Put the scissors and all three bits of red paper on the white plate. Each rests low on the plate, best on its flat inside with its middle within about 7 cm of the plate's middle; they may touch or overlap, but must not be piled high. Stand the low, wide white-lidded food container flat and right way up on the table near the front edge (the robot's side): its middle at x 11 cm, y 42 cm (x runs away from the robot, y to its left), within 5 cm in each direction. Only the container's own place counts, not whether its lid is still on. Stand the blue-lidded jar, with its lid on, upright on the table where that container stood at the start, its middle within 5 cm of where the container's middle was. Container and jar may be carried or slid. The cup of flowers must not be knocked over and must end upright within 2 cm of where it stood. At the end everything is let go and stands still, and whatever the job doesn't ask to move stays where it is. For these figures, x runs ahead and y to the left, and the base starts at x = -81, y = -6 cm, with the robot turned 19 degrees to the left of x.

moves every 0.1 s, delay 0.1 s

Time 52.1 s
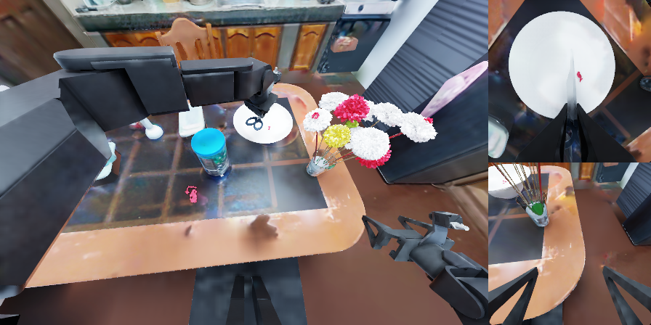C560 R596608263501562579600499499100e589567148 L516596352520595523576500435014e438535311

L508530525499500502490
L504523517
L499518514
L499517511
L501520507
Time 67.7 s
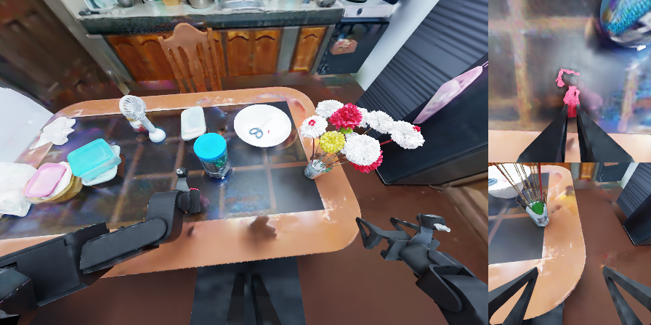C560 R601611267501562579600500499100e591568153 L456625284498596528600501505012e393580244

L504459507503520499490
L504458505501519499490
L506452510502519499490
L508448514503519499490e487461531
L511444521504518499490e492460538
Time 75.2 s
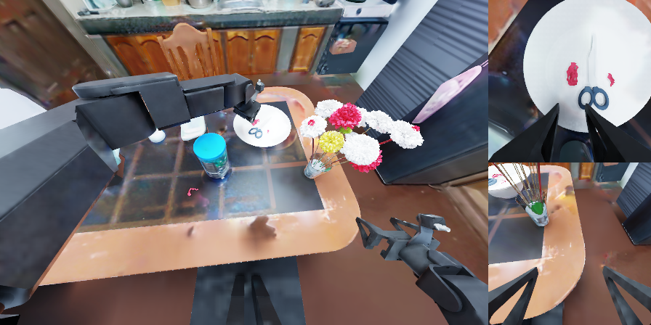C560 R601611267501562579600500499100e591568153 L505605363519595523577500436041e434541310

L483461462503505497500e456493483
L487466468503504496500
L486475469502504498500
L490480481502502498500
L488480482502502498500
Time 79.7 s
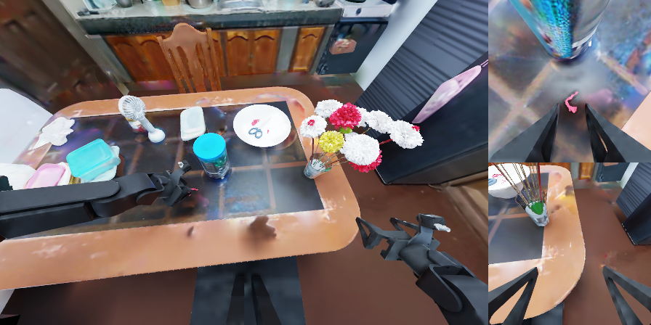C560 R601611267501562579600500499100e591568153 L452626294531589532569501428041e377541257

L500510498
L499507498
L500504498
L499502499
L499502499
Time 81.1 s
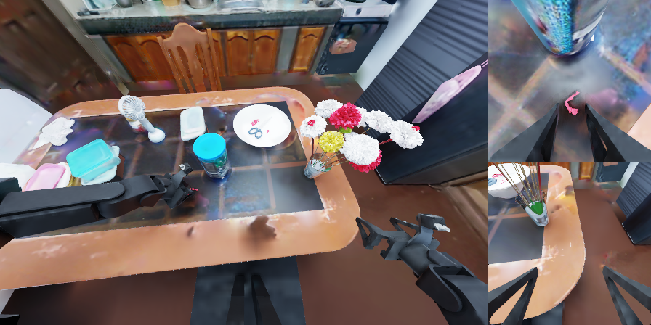C560 R601611267501562579600500499100e591568153 L452630294532590531569501428041e378543258

L501508499
L500507500
L500507501
L500506501
L500503500
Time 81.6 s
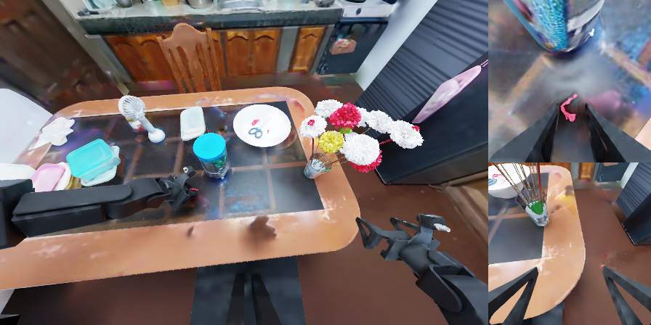C560 R601611267501562579600500499100e591568153 L453634294532590531569500428041e379545259

L500501500
hold
hold
L500500500500500500460
L500499499500500500460
L499499500500500500472
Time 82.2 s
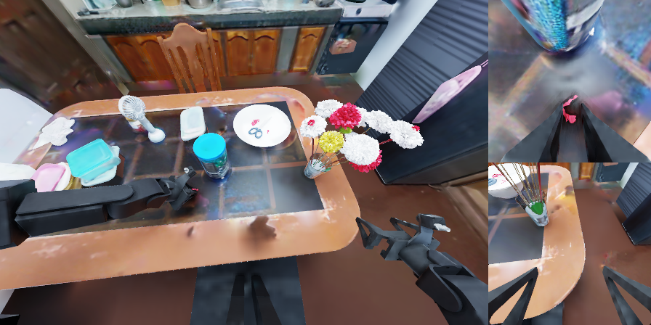C560 R601611267501562579600500499100e591568153 L453634294532590531569500428015e379546259

L499499500500500500485
L498499500500500500485
L498499500500500500485
L498499500
L499480500499499500490
L499461499
L504440502500497499490
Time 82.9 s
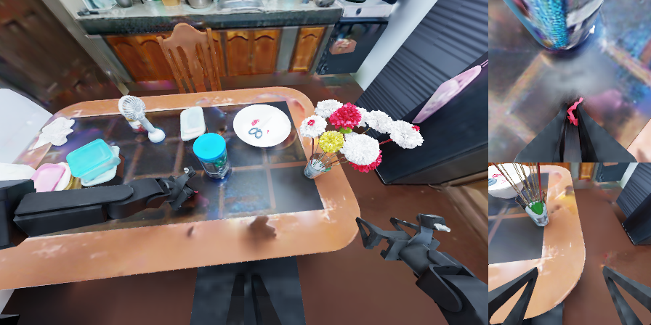C560 R601611267501562579600500499100e591568153 L452633292530591529569500428015e379545259

L511427510503496499490
L523425512504498497490
L525427510503498496490
L526429514503498497490
L529431517503498498490e506500516
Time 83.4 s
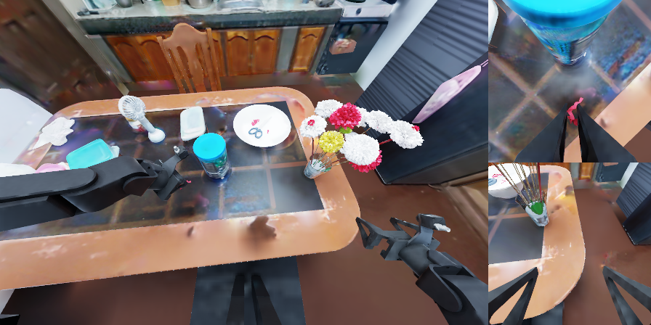C560 R601611267501562579600500499100e591568153 L454603295523593528577500436015e377536259

L539436522504499497490e516511532
L547442524504500495490
L543457526503501496490
L538469526503501497490
L532480525502499499490
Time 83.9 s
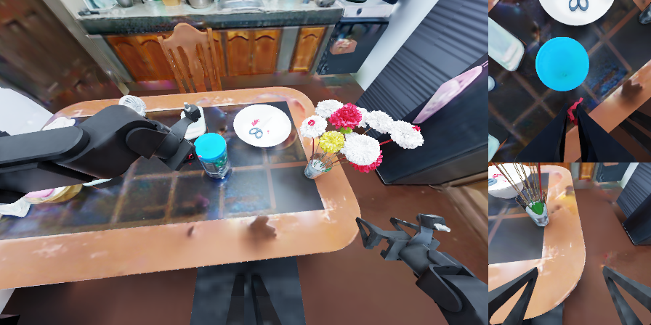C560 R601611267501562579600500499100e591568153 L471583304523593528579499439015e386538275

L520485520e520487531
L520491522503499500490e521484529
L520497522499498502490
L531498528500498501490
L522497519
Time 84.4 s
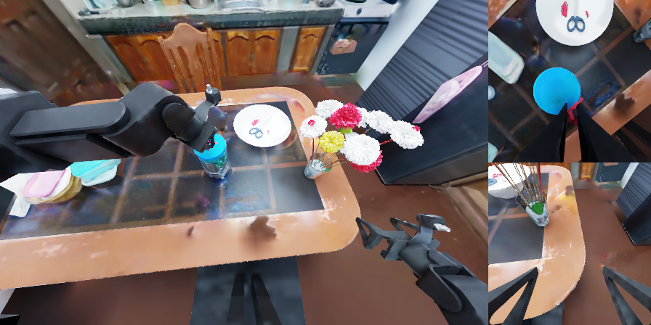C560 R601611267501562579600500499100e591568153 L483582314522593529582499443015e398537290

L518499520501499500490e520485521
L520502525501497501490e524484522
L526502530501497502490
L522499521
L517502521501498500490
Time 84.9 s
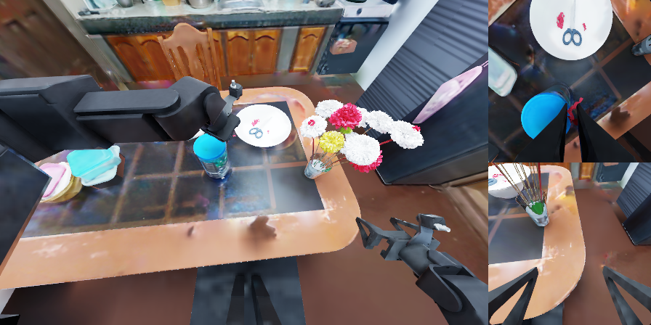C560 R601611267501562579600500499100e591568153 L494585323521594528583498445015e411536301

L519505524501497501490e523493515
L527508528500497501490e532494519
L520502518
L516501522500497500490
L519505524500497501490
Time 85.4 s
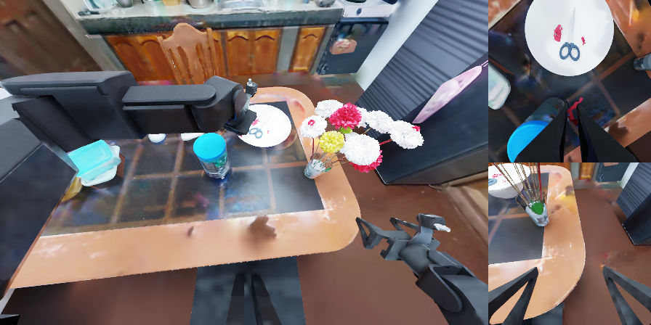C560 R601611267501562579600500499100e591568153 L502589332518594529586499448015e422537307

L527508528500497501490
L521504517
L516507518499497500490
L518510522499497500490
L526514526498496500490
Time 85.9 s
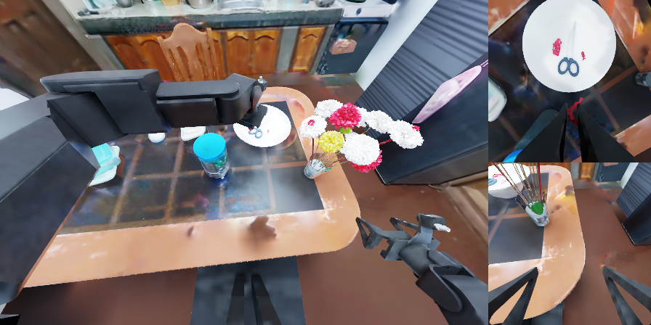C560 R601611267501562579600500499100e591568153 L510593342516594530588501452015e432538311

L520509514498498500490
L517510516498497500490
L519512520499497500490
L525516525498496500490
L520510513
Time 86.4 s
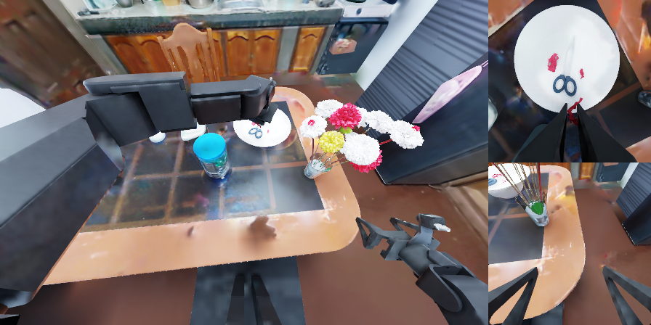C560 R601611267501562579600500499100e591568153 L522600353513595529589501455015e446541313

L516511516498496500490
L518514520499496500490
L522518522498495500490
L520512512498497499490
L511511511498497499490
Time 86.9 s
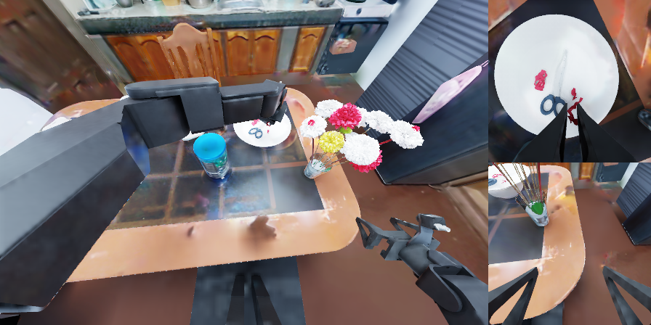C560 R601611267501562579600500499100e591568153 L530607360511595529591502458015e459544314

L508511510
L506513509498498499490
L510510504
L510506503
L507504503
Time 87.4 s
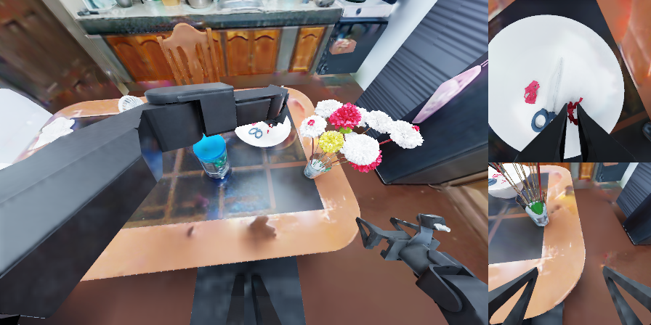C560 R601611267501562579600500499100e591568153 L533614364510595528591503459015e466546313

L506504503
L507504502
L508504501
L508504501499499498490
L506501500
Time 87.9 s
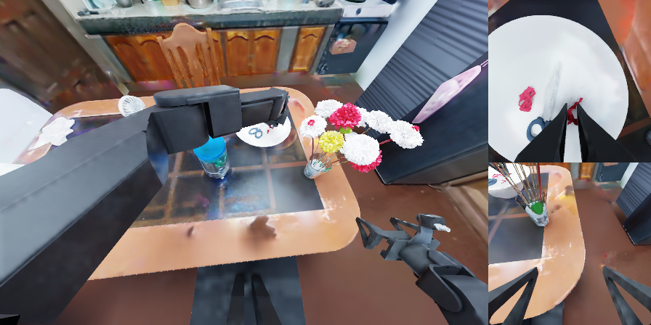C560 R601611267501562579600500499100e591568153 L535617366509595529592503460015e469547313

L505499499
L505497499
L505497499
L505496498
L506496498
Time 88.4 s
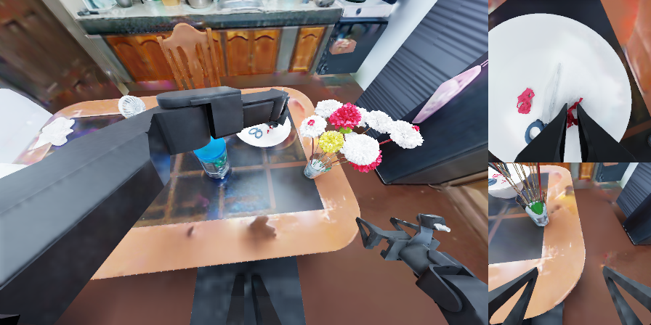C560 R601611267501562579600500499100e591568153 L535617366509596528592502461015e470548312

L505497499
L504498498
L502498499
hold
hold
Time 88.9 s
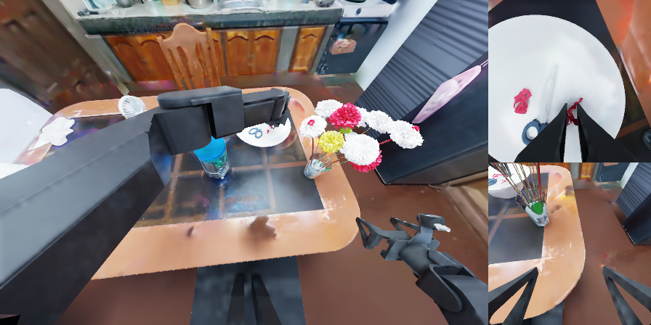C560 R601611267501562579600500499100e591568153 L536617366511596528592501460015e470548312

L499499500500500500522
L499499501500499500522
L499499501500499500519
hold
hold
hold
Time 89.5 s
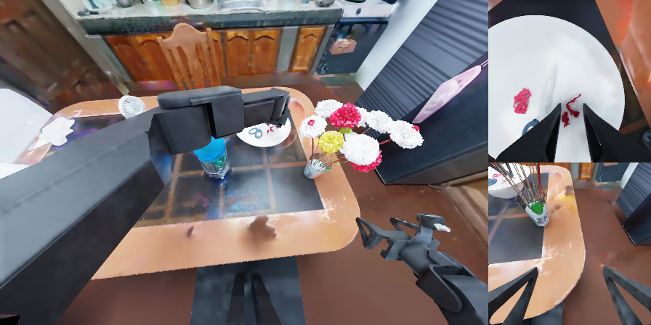C560 R601611267501562579600500499100e591568153 L536617366511596527592501461034e468547313

hold
L488486500
L476472500500498500500
L467469502
L463469509502498499500
L465475505501498500500
L479483502
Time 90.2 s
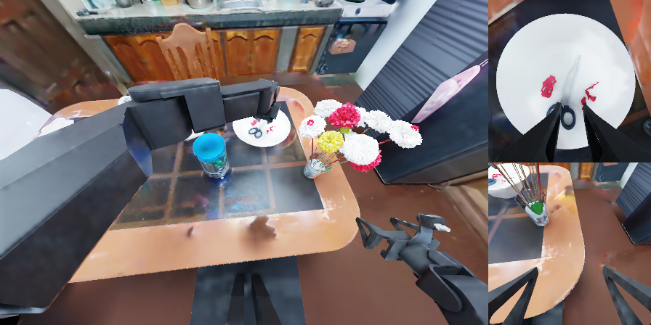C560 R601611267501562579600500499100e591568153 L522609365509596526594500465034e456545314

L478484502502500500500
L471484503501498500500
L462483504e463496495
L471485507502498500500e473497496
L474489505503498499500
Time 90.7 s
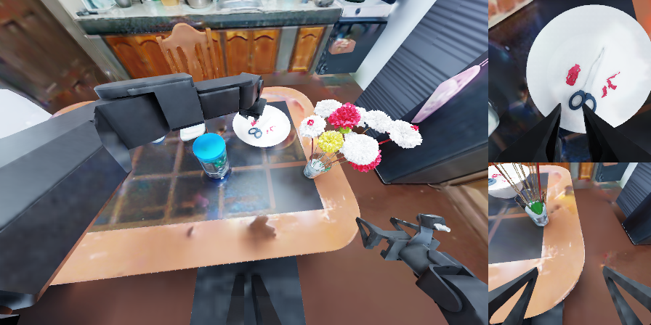C560 R601611267501562579600500499100e591568153 L507604367508596526595500469034e443543312

L472492500501499500500
L463491500501498500500
L468494503
L472495501500498500500
L473495499
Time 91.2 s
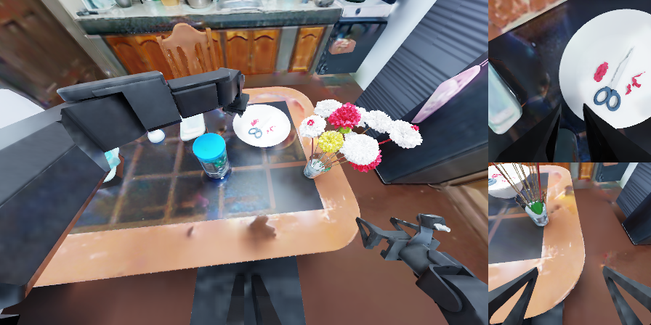C560 R601611267501562579600500499100e591568153 L494603367507596527596500473034e431542309

L465495499500498500500
L468497501500497501500
L472499500500498500500
L471499499500498500500
L463501498
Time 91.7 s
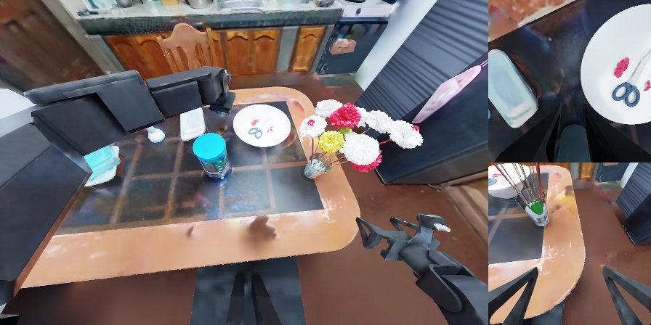C560 R601611267501562579600500499100e591568153 L482601367507596527597500475034e421541306

L469503498
L471505498499497500500
L472505497499498500500
L464506498499497500500
L469505499499497500500
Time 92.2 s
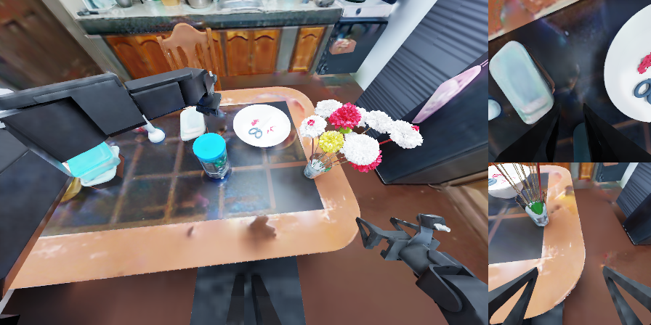C560 R601611267501562579600500499100e591568153 L467603367506596526598500478034e413540301

L470508499500497501500
L469511500500497500500
L464513499499496501500
L463511500498495502500
L473511501499497501500e491507491
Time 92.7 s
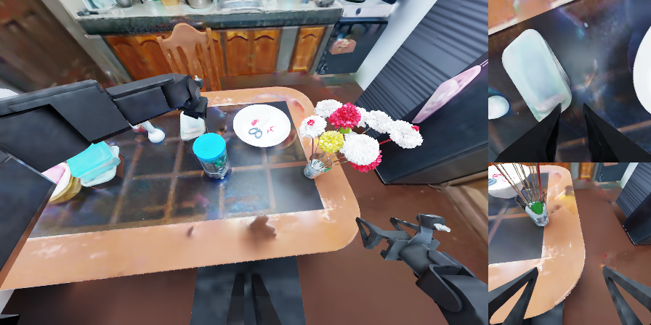C560 R601611267501562579600500499100e591568153 L454607367505597525598500481034e406541296

L482513501e495510493
L482516500500497501500
L480513501500497502500
L482508502500498502500
L483507501500498502500
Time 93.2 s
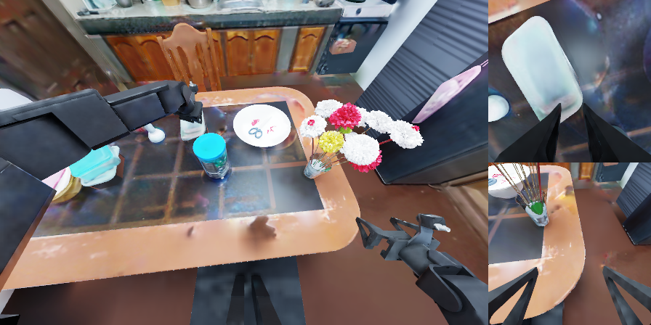C560 R601611267501562579600500499100e591568153 L450612367506597524598498482034e405544294

L485508501500498502500
L485508500
L485508500500498502500
L486507500
L487505501
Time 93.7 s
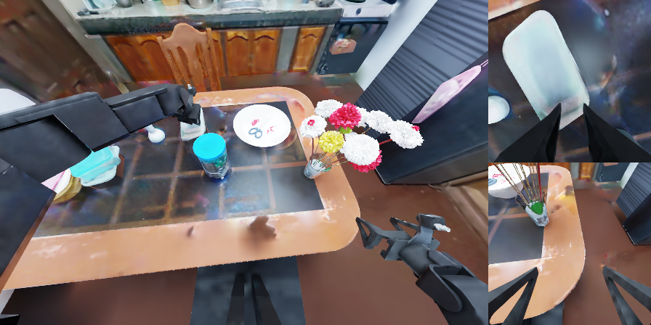C560 R601611267501562579600500499100e591568153 L448615367506597525598498483034e404545294

L489502501
L490501501
L491501501
L491501501
L491501501
L492500500
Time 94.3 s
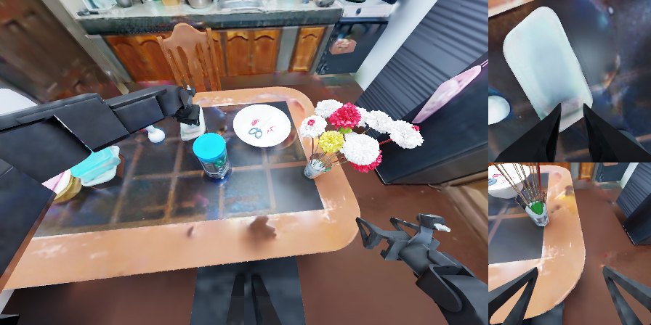C560 R601611267501562579600500499100e591568153 L446616367505597525599499484034e404545293

L495500500
L498500500
hold
hold
hold
L499503499500500500472
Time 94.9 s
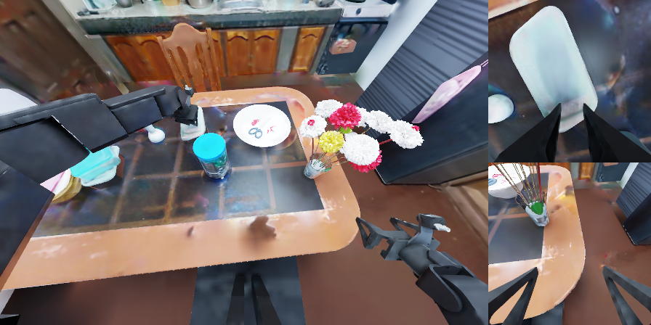C560 R601611267501562579600500499100e591568153 L445616367504597525599500484034e404545293

L497508499500500500472
L496513499500500500483
L496513500
L499511500500499500505
L500508500
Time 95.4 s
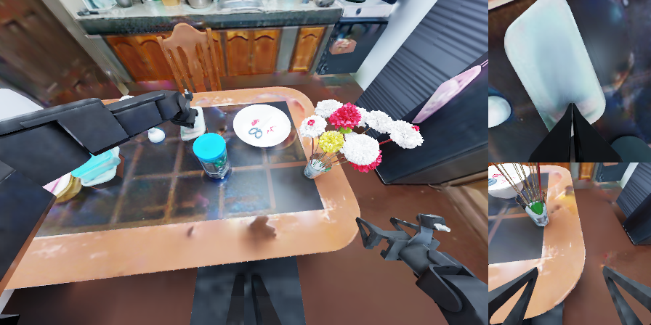C560 R601611267501562579600500499100e591568153 L443621367504597525599500485001e404547292

L503508500
L503512499
L503512489498501501504
L502512478
L502511465498505500500
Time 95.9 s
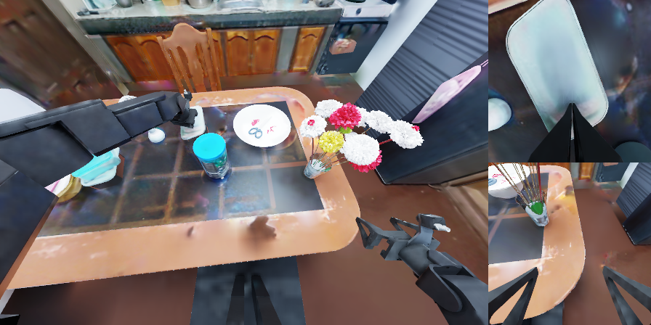C560 R601611267501562579600500499100e591568153 L442621368504596528599500486001e403548292

L501512454497508500504
L500512449496508500504
L502513448496508500504e478507473
L504514459496506500500e486508480
L506514458496505499504
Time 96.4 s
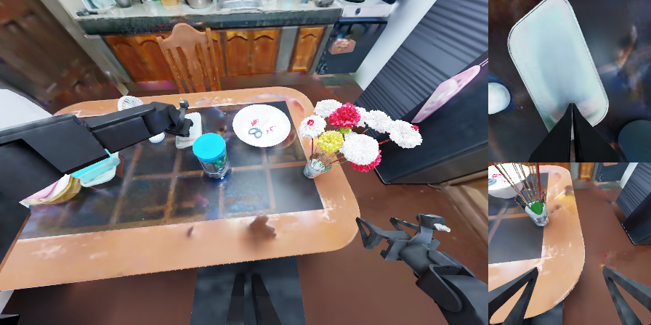C560 R601611267501562579600500499100e591568153 L440621352506596529597501477001e393548282

L504512454496506500504
L503513455495506500504
L503514455495505500504
L503514453496505501504
L504514455494505500500
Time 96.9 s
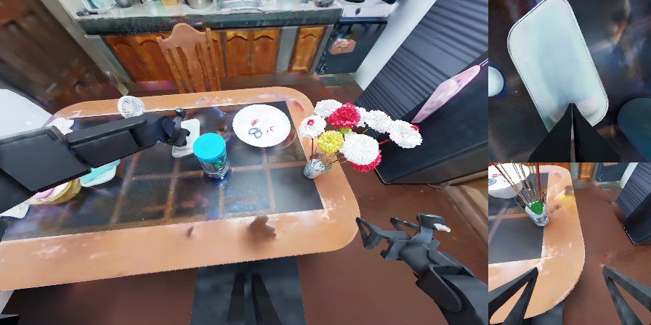C560 R601611267501562579600500499100e591568153 L440621340507595530596501473001e387547274

L504515452494505500504
L504514451495504501504
L504515452494505501505
L505515451493505500504e492504481
L505515449494504500500e492504480
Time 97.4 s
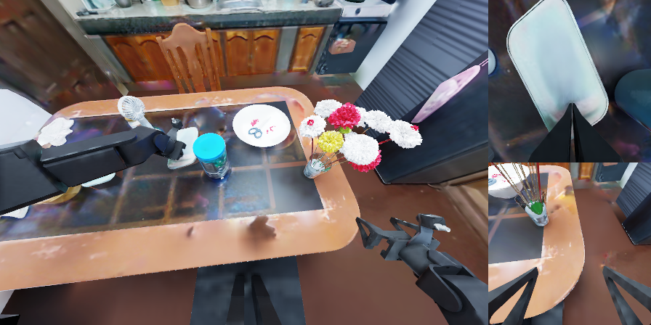C560 R601611267501562579600500499100e591568153 L439621327507595531595503469001e382546266

L505515452493503499500
L505514450493503500504
L505513448494502500505
L506514449493503500500
L505514447492503500500
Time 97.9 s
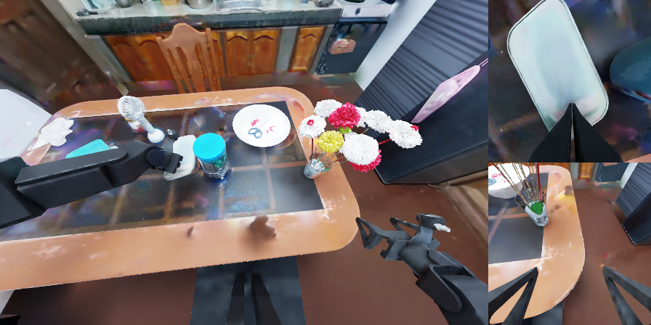C560 R601611267501562579600500499100e591568153 L439621312508595531595502468002e379545259

L506513446493503500500
L506513449492503500500
L506512449492502500500
L506510453493502500500
L508511450492503499500
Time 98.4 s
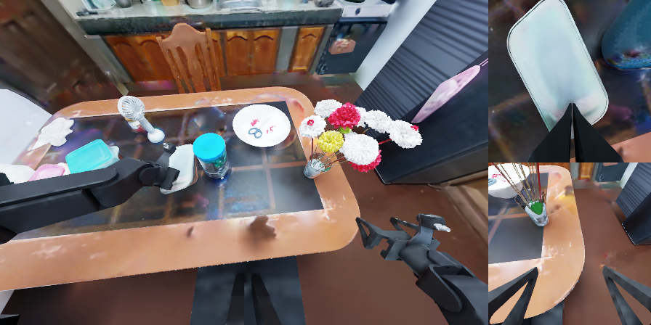C560 R601611267501562579600500499100e591568153 L440621300508595532595503468002e376544254

L505509461492502499500
L504509465493501500500
L503508468494501500500
L505508465493502500500
L503508469493501500500e499504492
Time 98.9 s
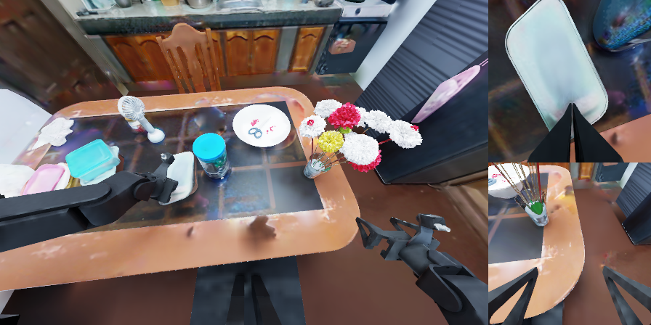C560 R601611267501562579600500499100e591568153 L441621292508595530595502468002e375543251

L505508471494502500500e499505493
L503507475495501499500
L502506476494501499500
L502506475494500500500
L502507477494500500500
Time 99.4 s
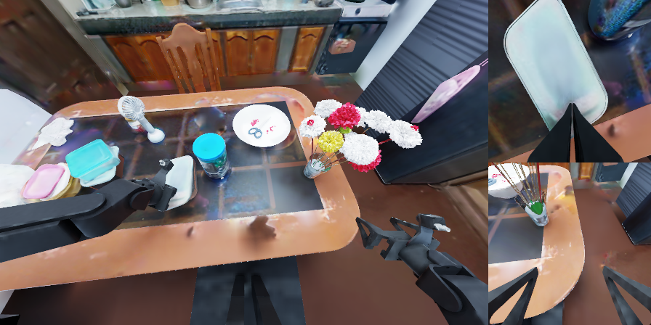C560 R601611267501562579600500499100e591568153 L441621287508595530594502467002e375544249

L504507479494501500500
L503507482495501500500
L503507483495502499500
L503507484494501499500
L500500500500500500500
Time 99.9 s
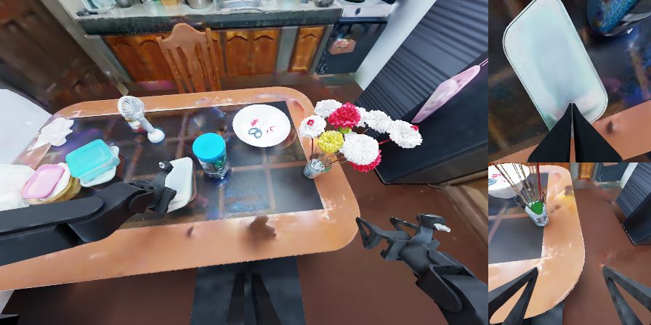C560 R601611267501562579600500499100e591568153 L441621285509595529594502467002e375544248

hold
L500499499
L500500498
L500500498
L500500498
L500500498
L500500497
L500500498
L500500498
L500500498
L500500498
L503491499505501498540
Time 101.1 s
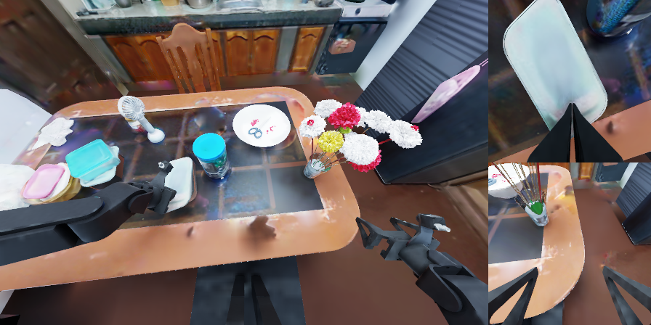C560 R601611267501562579600500499100e591568153 L441621285509595530594502467002e374543247

L506482501511501495540
L512480498514502493540
L518480499516503492540
L522483502516503491540
L522486502515502492539
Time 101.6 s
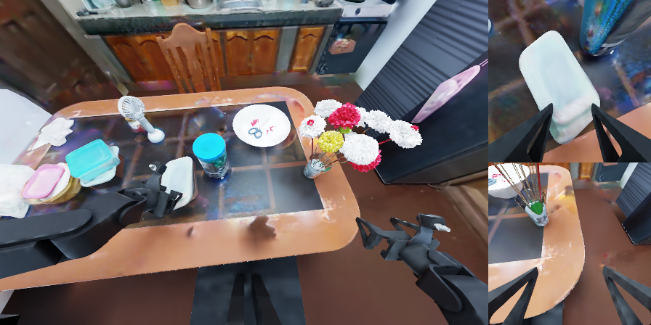C560 R601611267501562579600500499100e591568153 L445614288518583553594502465077e374543245

L523489504516502492523
L528491502516503490510
L528495502515503491500
L525498502514502492500
L524502502514502492500e510530492
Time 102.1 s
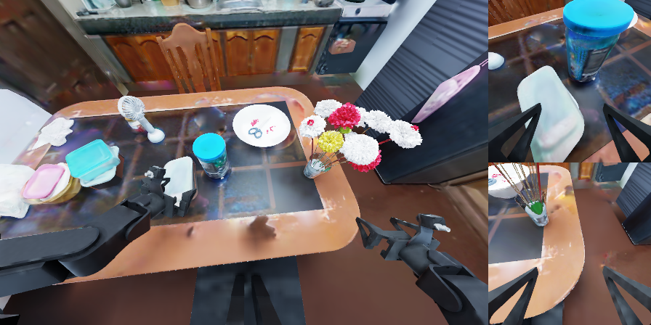C560 R601611267501562579600500499100e591568153 L454608292529561574593501463098e375550243

L521505503514501493500e511531490
L517505507514500493500
L516502510514501494500
L511503507510500496500
L509504506507500497500
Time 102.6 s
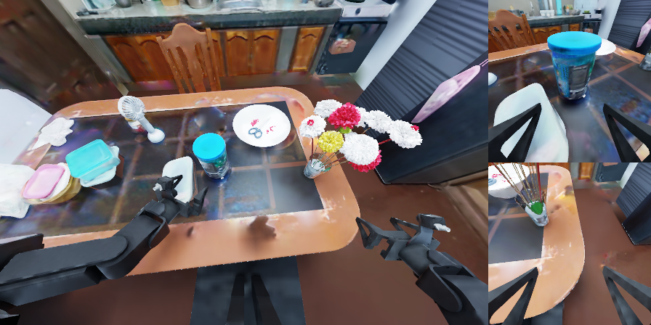C560 R601611267501562579600500499100e591568153 L463609295536535586592500461098e380562240

L508502507506500497500
L506502508505500498500
L507502507504500498500
L507501507504500498500
L508499508505500498500
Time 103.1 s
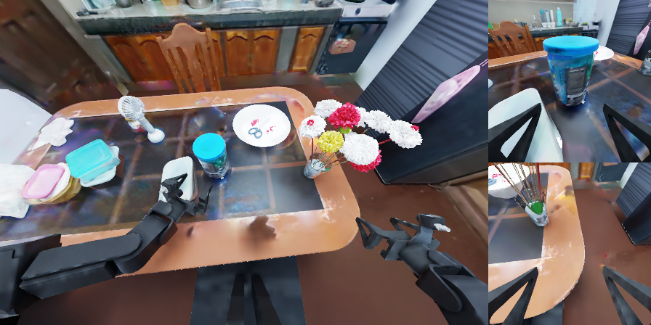C560 R601611267501562579600500499100e591568153 L466611297538527588592500461098e382567240

L506498507505500498500
L504498505503500498500
L502498504
L502498503
L502498502
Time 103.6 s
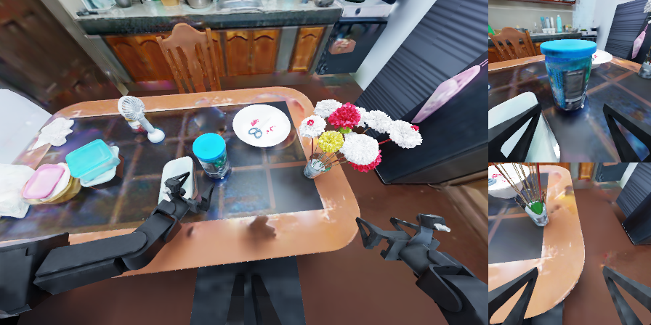C560 R601611267501562579600500499100e591568153 L467611299539523589592500460098e384568241

L502498502
L502498502
L501499501
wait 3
L505501514
L509504527
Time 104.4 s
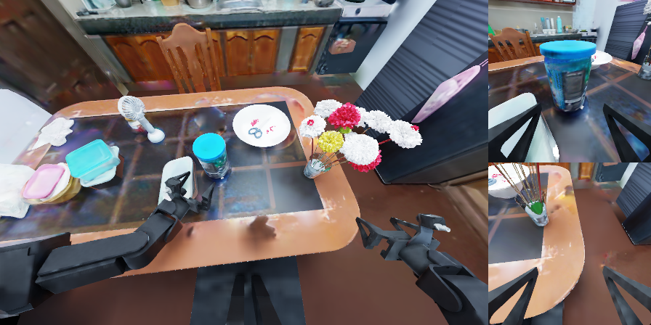C560 R601611267501562579600500499100e591568153 L468611299539523589592500460098e385570242

L511501536
L508500532
L506500524
L503500514
L502499513
